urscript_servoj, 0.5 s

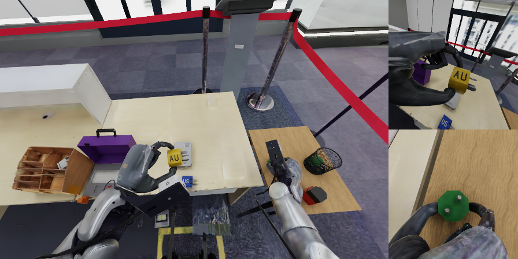R joints -21 1 -12 -48 51 -23 20, 465 -379 21, 49 13 -86, 26 -97 0, 42, tips 72 92 130, 61 146 131, 38 110 68, 21 117 74, -1 120 70. L joints -18 9 -46 -107 -48 3 27, 391 35 277, 45 -65 -62, -86 -12 -49, 44, tips 54 -93 137, 44 -153 138, 17 -116 74, -1 -125 83, -22 -128 77. Camera 227 -33 638, 58 1 -82, -3 -100 -3
servoj([-0.3733, 0.0110, -0.2128, -0.8425, 0.8979, -0.4094, 0.3562]) # right
rq_move(152) # right
set_thumb([0.072, 0.092, 0.130]) # right
set_index([0.061, 0.146, 0.131]) # right
set_middle([0.038, 0.110, 0.068]) # right
set_ring([0.021, 0.117, 0.074]) # right
set_little([-0.001, 0.120, 0.070]) # right
servoj([-0.3133, 0.1555, -0.8011, -1.8638, -0.8344, 0.0454, 0.4629]) # left
rq_move(148) # left
set_thumb([0.054, -0.093, 0.137]) # left
set_index([0.044, -0.153, 0.138]) # left
set_middle([0.017, -0.116, 0.074]) # left
set_ring([-0.001, -0.125, 0.083]) # left
set_little([-0.022, -0.128, 0.077]) # left

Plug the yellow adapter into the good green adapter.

servoj([-0.3733, 0.0096, -0.2125, -0.8420, 0.8970, -0.4092, 0.3560]) # right
rq_move(184) # right
rq_move(181) # left
set_thumb([0.054, -0.092, 0.137]) # left
